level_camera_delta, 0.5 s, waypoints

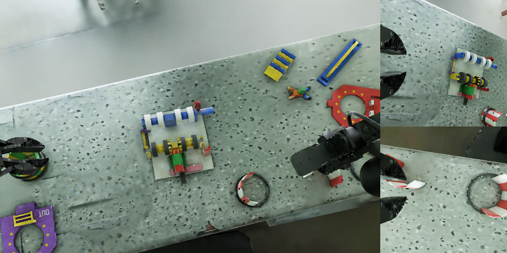R 332 890 200, 1 100 0, -41 1 91, 24. L -352 806 196, 52 82 23, 41 0 -91, 26. Camera 1018, 0 95 31, 100 0 0

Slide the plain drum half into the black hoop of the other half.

R517515499500496501501 L500500500500500500501
